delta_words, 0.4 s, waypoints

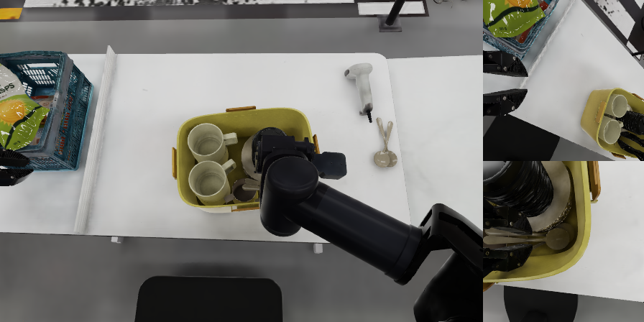R 33 763 210, -8 100 1, -3 1 -100, 17. L -499 603 217, 44 87 24, 48 0 -88, 21. Camera 845, -5 94 35, 100 5 0

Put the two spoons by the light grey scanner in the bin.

R right 11 up 99 away 5 tipaway 1 ccw 2 tipright 1 open 1 L tipaway 0 close 1
